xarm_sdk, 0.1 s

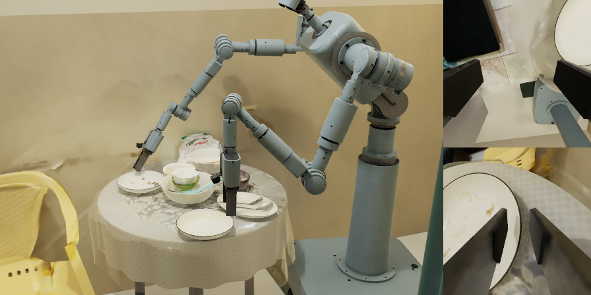R 777 -270 54, 52 32 -79, 19 -95 -25, 26. L 456 420 197, 1 3 -100, -1 -100 -3, 88. Camera 624 1774 882, -10 -93 -34, -99 11 0
right.set_servo_cartesian([777.5, -270.2, 53.6, -162.4, -33.7, 1.4])
right.set_gripper_position(255)
left.set_servo_cartesian([455.7, 420.2, 197.0, -178.6, -0.3, -0.4])
left.set_gripper_position(846)

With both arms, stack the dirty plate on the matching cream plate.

right.set_servo_cartesian([776.6, -268.0, 45.6, -162.4, -33.6, 1.3])
right.set_gripper_position(254)
left.set_servo_cartesian([455.5, 420.3, 196.9, -178.5, -0.2, -0.4])
